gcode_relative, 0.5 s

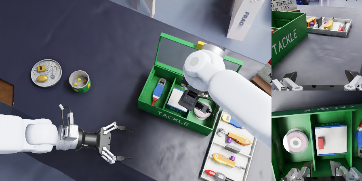R 585 -48 122, 23 1 -97, 8 100 3, 34. L 355 81 50, 34 -84 -42, -93 -37 -1, 89. Camera 170 -13 1026, 35 15 -92, 38 -92 0

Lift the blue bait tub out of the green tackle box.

T1 G91 G1 X2.9 Y5.9 Z-2.9 A-1.2 B-0.9 C3.0 S33.9
T2 G91 G1 X-0.3 Y-0.2 Z-0.2 A0.0 B0.0 C0.0 S89.8
